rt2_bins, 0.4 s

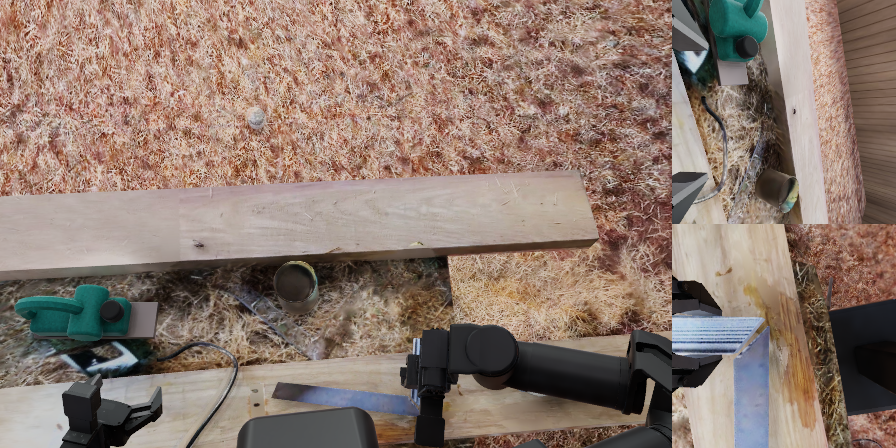R 226 -201 111, 1 0 -100, 18 98 0, 38. L 256 330 198, 79 -22 -57, -26 -97 1, 107. Camera 46 -43 1264, 42 -1 -91, -7 -100 -2

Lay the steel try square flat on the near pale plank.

0 112 132 121 128 128 128 255 128 128 128 128 128 128 0
